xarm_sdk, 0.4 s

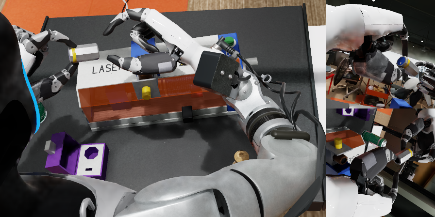R 320 10 269, -22 98 -1, 85 20 48, 32, tips 11 81 183, 0 128 183, -11 83 117, -28 85 117, -46 87 119. L 299 61 274, 56 -77 -32, -36 12 -92, 23, tips 6 -83 183, -4 -124 180, -16 -83 118, -33 -83 117, -51 -87 118. Camera -117 -199 740, 55 19 -81, 11 -98 -16
right.set_servo_cartesian([319.8, 10.1, 269.5, 91.0, -61.2, -168.3])
right.set_gripper_position(285)
right.move_thumb(10.5, 80.8, 183.5)
right.move_index(-0.3, 127.9, 183.0)
right.move_middle(-10.7, 82.5, 116.6)
right.move_ring(-28.0, 84.6, 116.9)
right.move_little(-46.0, 87.2, 119.1)
left.set_servo_cartesian([298.8, 60.9, 273.7, -108.9, -12.2, -140.0])
left.set_gripper_position(200)
left.move_thumb(6.0, -82.8, 183.0)
left.move_index(-4.1, -123.7, 179.6)
left.move_middle(-15.6, -83.4, 117.7)
left.move_ring(-33.0, -83.3, 116.9)
left.move_little(-50.8, -87.1, 117.9)

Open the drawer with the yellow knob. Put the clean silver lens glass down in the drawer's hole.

right.set_servo_cartesian([316.2, 12.0, 266.4, 91.7, -61.4, -168.2])
right.set_gripper_position(339)
right.move_thumb(10.5, 81.0, 183.4)
right.move_index(-0.3, 127.6, 182.9)
right.move_middle(-10.7, 82.6, 116.5)
left.set_servo_cartesian([298.8, 60.9, 273.7, -109.0, -12.1, -139.9])
left.set_gripper_position(0)
left.move_thumb(6.0, -82.5, 183.1)
left.move_index(-4.1, -123.4, 179.5)
left.move_ring(-33.0, -83.3, 116.8)
